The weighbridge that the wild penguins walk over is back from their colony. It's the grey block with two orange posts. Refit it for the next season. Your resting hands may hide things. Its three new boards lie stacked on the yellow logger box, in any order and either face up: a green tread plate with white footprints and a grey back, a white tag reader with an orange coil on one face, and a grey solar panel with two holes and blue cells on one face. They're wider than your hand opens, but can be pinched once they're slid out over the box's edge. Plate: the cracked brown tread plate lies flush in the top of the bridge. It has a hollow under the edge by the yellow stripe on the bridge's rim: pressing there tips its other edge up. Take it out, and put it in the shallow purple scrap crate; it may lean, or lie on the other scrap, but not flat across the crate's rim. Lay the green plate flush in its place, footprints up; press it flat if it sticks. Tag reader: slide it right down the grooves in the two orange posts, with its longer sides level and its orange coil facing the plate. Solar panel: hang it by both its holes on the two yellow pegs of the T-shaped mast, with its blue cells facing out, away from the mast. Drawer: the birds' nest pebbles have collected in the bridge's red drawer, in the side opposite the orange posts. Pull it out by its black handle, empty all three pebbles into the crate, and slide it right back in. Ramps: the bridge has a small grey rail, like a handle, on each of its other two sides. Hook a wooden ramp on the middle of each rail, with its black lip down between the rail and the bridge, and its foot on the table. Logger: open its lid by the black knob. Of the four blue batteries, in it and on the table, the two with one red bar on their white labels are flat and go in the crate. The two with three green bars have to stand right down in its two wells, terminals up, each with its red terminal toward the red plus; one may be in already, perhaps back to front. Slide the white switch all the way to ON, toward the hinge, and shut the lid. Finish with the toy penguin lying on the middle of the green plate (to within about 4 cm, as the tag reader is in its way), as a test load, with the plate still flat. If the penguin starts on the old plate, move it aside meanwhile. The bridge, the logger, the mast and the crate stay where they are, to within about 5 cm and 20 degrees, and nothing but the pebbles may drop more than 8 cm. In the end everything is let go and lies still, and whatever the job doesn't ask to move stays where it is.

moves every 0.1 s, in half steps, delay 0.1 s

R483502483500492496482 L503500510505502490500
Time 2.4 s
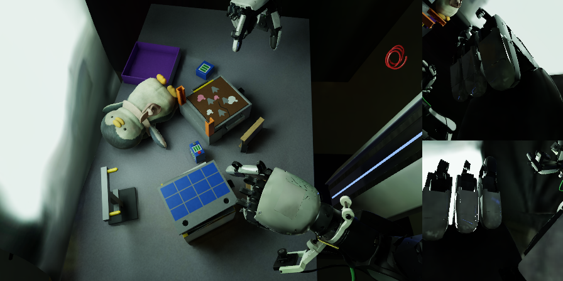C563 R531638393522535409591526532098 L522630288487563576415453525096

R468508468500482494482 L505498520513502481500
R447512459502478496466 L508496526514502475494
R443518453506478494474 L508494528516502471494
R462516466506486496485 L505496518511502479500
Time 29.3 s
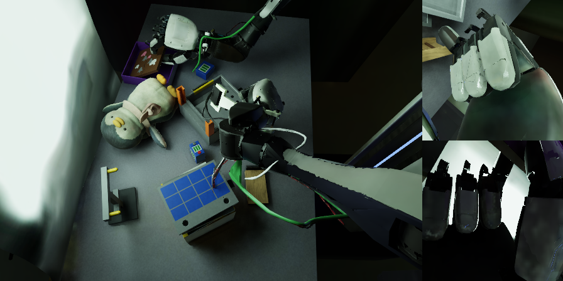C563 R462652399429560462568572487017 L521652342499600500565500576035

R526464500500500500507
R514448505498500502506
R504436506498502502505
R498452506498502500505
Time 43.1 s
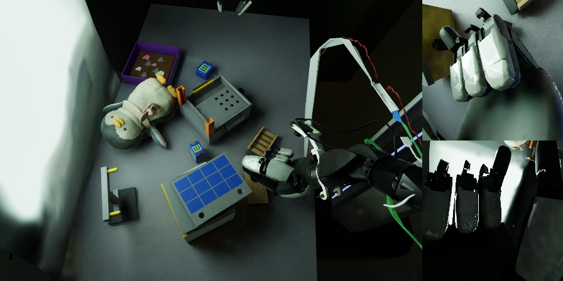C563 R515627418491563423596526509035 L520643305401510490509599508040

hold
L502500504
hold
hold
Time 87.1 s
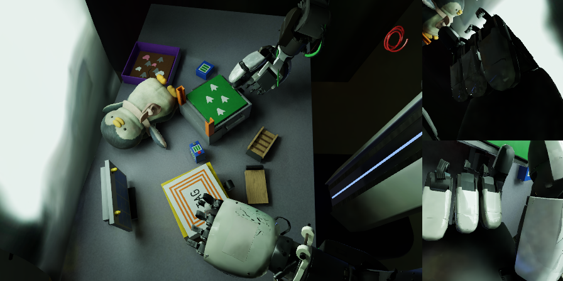C563 R518644367404522514475406478022 L506623272494567574407469520035

R526452524
R515470517
R506488508
R502496502
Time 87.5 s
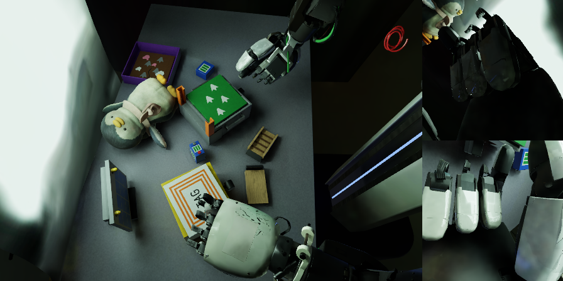C563 R521637370404522514475406478022 L506623272494567574407469520035

hold
hold
R494498496506490502500
R486498497514482503500
R476498497520478505500
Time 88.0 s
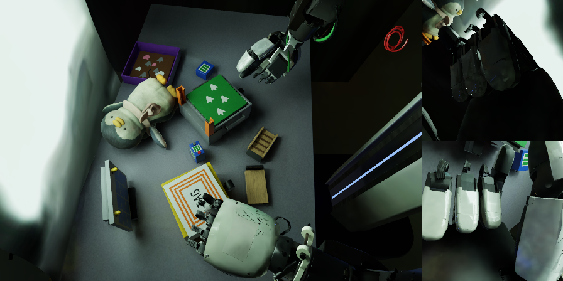C563 R521637370403522510476406475022 L506623272494567574407469520035

R470498498524474507500
R472498496524472507496
R472500496526474504500
R472500496526474504500
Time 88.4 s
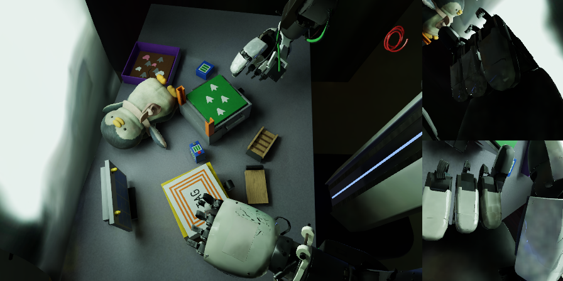C563 R516637370402519494486412455022 L506623272494567574407469520035

R472500494526472504500
R472502494528474504495
R472502496528474504495
R474504494528474502494
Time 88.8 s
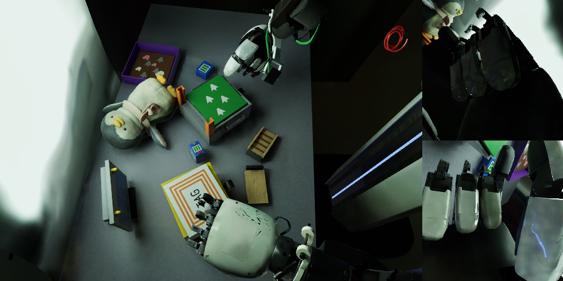C563 R512638369404520478498423437021 L506623272494567574407469520035

R474504496528474502500
R474504496528474502495
R474504496528476500500
R474504498528476500500
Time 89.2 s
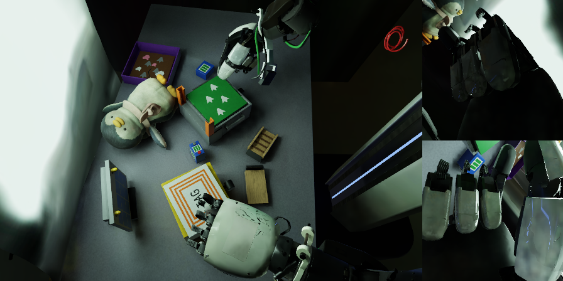C563 R507639369410526465512438423015 L506623272494567574407469520035

R474504496528476500500
R474506498530476500500
R476506497530476498500
R476508497530476498494
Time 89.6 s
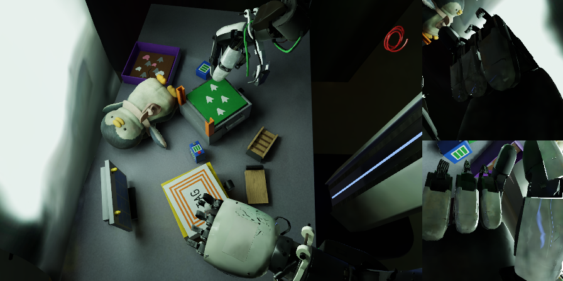C563 R503640369418537456526455415014 L506623272494567574407469520035

R476508499530478498494
R476510499530478496500
R478510499530478494500
R478512501530478494496
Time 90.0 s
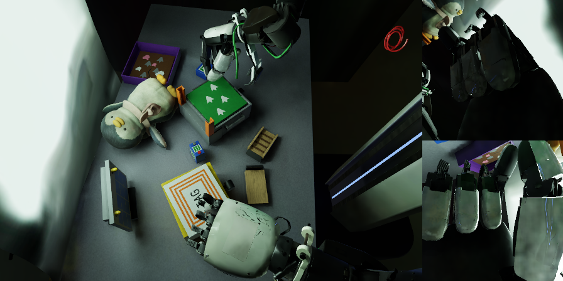C563 R499642370428550452539473412005 L506623272494567574407469520035

R480512501532478494500
R480514501532478492500
R482518499529480490500
R486518499527482490500
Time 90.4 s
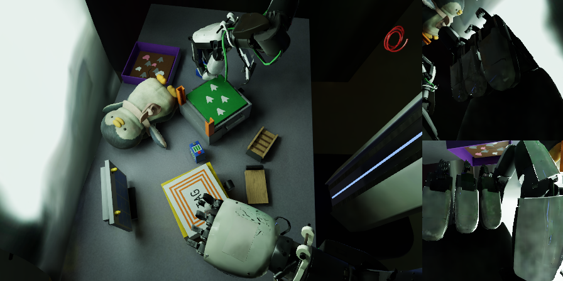C563 R496644372439565456552491415000 L506623272494567574407469520035

R488518499525482488500
R492520495517486491500
R496522492510490495500
R503524490506494498500
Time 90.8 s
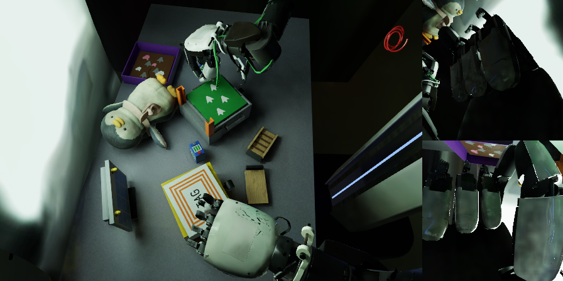C563 R494647373448576461560500420000 L506623272494567574407469520035

R509524485
R513516481
R517514477
R517514477
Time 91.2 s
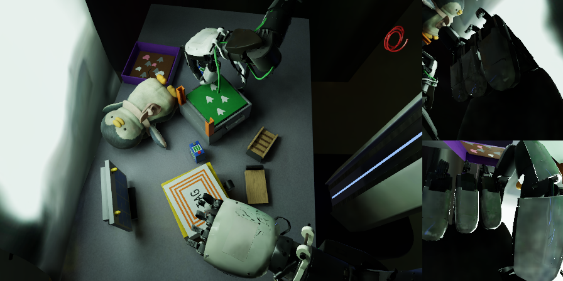C563 R494649372447576463560503420000 L506623272494567574407469520035

R515514479498496496500
R513514481496496494500
R513514481496496494500
R509502487498496494500
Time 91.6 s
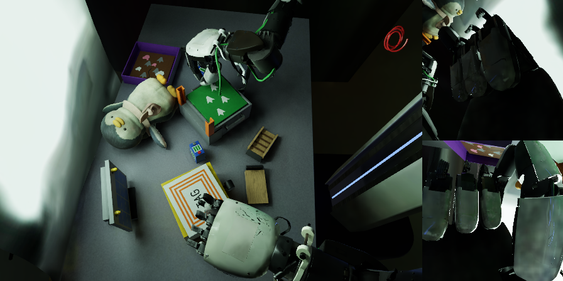C563 R494649372446576464560504420000 L506623272494567574407469520035

R505488492498496494500
R500474498
R487460511
R487472513
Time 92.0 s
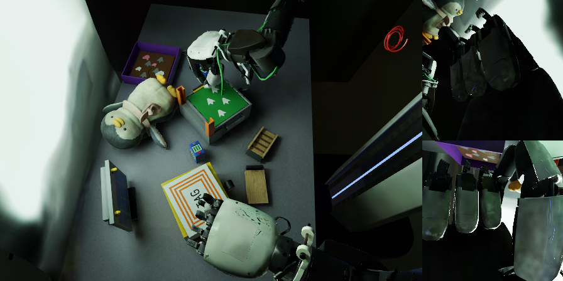C563 R496648369451578460562499422000 L506623272494567574407469520035

R493486512
R497494508
R496496506
R496496506
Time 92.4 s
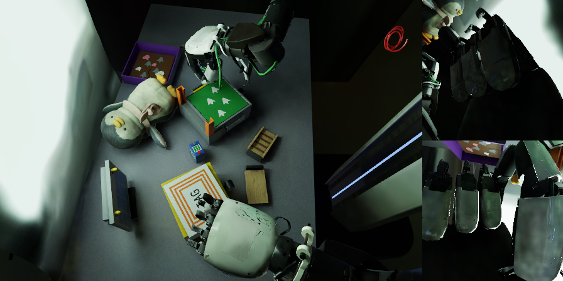C563 R495645370450577460562500422000 L506623272494567574407469520035

R496496506
R496496506
R498498504
R498498504
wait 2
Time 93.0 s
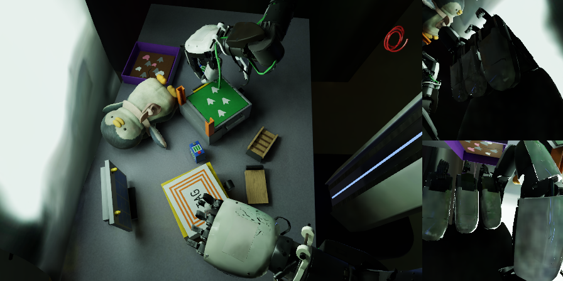C563 R495645370450577461562500421000 L506623272494567574407469520035

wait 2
R500494502503494510514
R502490502507488518506
R508490503511480523505
R512492505514476525505
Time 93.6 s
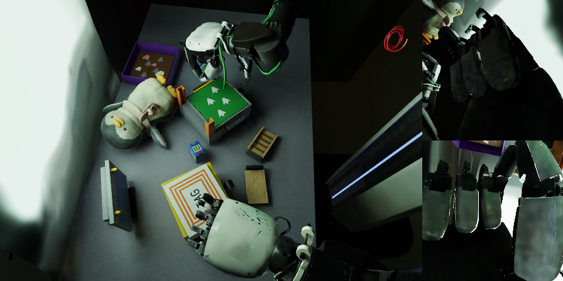C563 R494643370445574460566508425001 L506623272494567574407469520035

R512490505516474527506
R512490507518474527506
R514492507518474525506
R514492505518474525506
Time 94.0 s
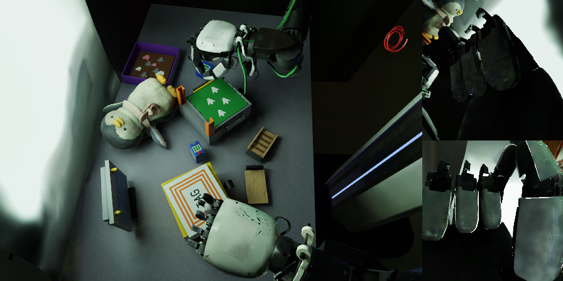C563 R496641371439567458574529440002 L506623272494567574407469520035

R514492505518474525508
R516492503520472525507
R518494503519472523508
R518494503519472523507
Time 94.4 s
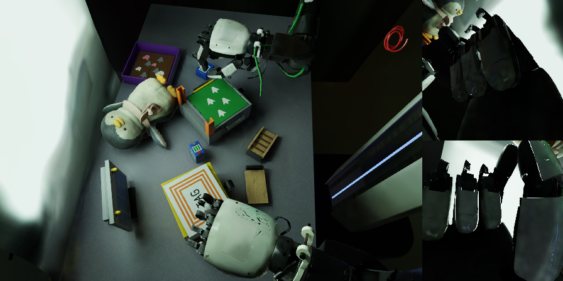C563 R499639371436562454577549459005 L506623272494567574407469520035

R518494505519472521509
R518494503519472521508
R518494503521472521509
R518498503521472521508
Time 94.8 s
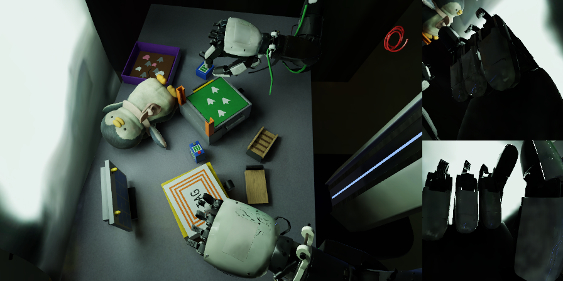C563 R502637372435558450573565481010 L506623272494567574407469520035

R520498503521472521509
R518498503521472519507
R516498505523472519508
R516498507523472519508
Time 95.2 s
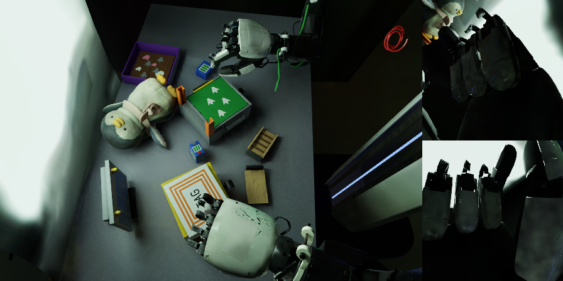C563 R506636371438556446565576505014 L506623272494567574407469520035

R518502507523472519509
R518502507525472518508
R518504505525470518509
R518504505525470516508
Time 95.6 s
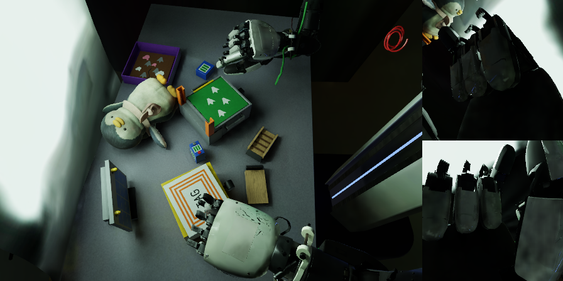C563 R510636372441557443551581529019 L506623272494567574407469520035

R518506507525472516509
R518508507525472516507
R518512507527472516508
R518514507527472516508
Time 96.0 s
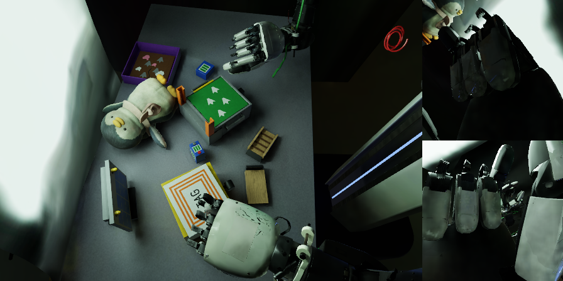C563 R514637372446560441533580550023 L506623272494567574407469520035

R518516505527472514509
R518518505527472514508
R516518507527472514509
R516520507527472514508
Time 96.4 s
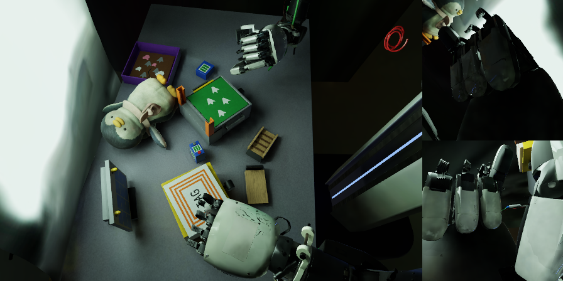C563 R518639372451564441512572568028 L506623272494567574407469520035

R516520507527472514509
R516522507527472514507
R515522509527472514508
R515524509529474514507
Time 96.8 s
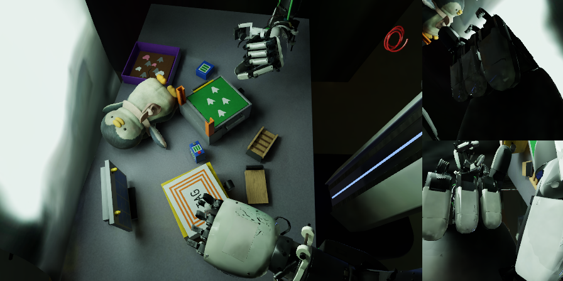C563 R521643372455569444491559580033 L506623272494567574407469520035

R512524507529474516507
R512524505527472516506
R510522505527474518505
R508524505527474518505
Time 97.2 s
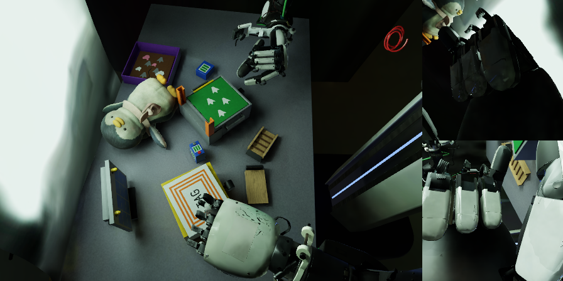C563 R525647373457575449469541586036 L506623272494567574407469520035

R506526504527474518500
R504526504525476518500
R502518502517486511500
R500518502515490509500
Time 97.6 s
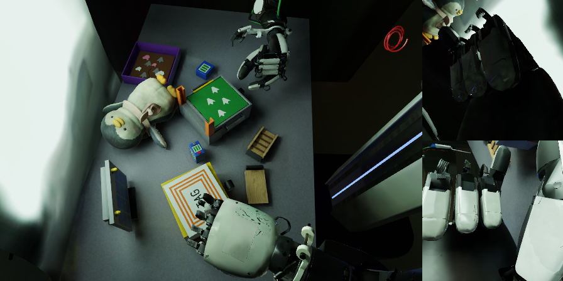C563 R527652374456578455451522585036 L506623272494567574407469520035

R500516498513488511500
R500518500515488511500
R500514500511490509500
R500514498510490507500
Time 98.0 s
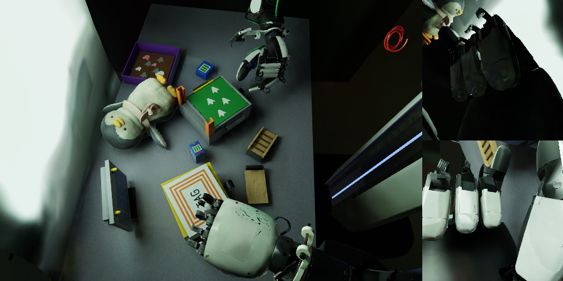C563 R527655374454578458444510582036 L506623272494567574407469520035

R500516498513490509500
R500516498511490509500
R500512498506494504500
R500506498
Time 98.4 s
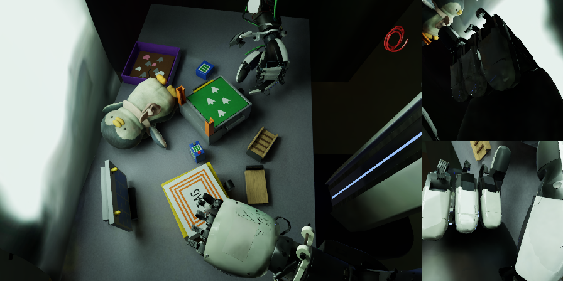C563 R527657375452579461438501578036 L506623272494567574407469520035

hold
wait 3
R493510490
R487516485
R485516483
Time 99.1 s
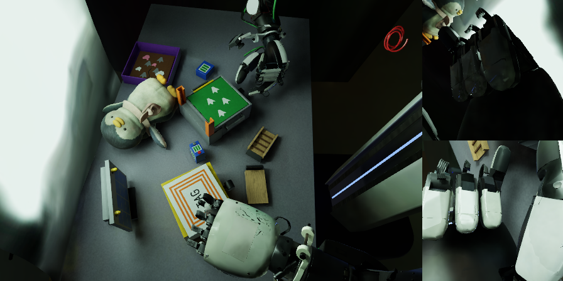C563 R526658374452579461438501578036 L506623272494567574407469520035

R491512489
R491510491
R492510493
R490510493
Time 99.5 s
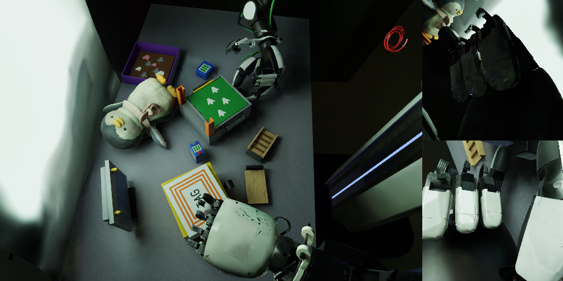C563 R524660372452579461438501578036 L506623272494567574407469520035

R492510493
R494508492
R496506494
R496504496
